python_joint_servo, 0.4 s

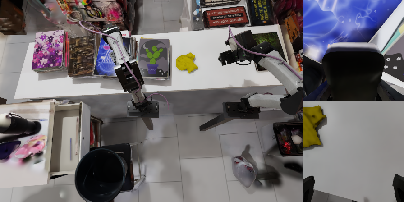R joints 29 69 61 -54 5 8, 257 -182 200, 45 15 -88, 34 -94 1, 89. L joints 24 90 80 -84 -3 -5, 231 422 181, -8 3 -100, 48 -88 -6, 42. Camera -250 195 1048, 27 6 -96, 2 -100 -5
right.servo_j([0.511, 1.196, 1.058, -0.948, 0.089, 0.143])
right.gripper.move(0.089)
left.servo_j([0.414, 1.576, 1.396, -1.458, -0.056, -0.088])
left.gripper.move(0.042)

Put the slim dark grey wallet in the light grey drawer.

right.servo_j([0.511, 1.196, 1.058, -0.948, 0.089, 0.145])
right.gripper.move(0.090)
left.servo_j([0.631, 1.528, 1.328, -1.415, -0.113, 0.215])
left.gripper.move(0.031)
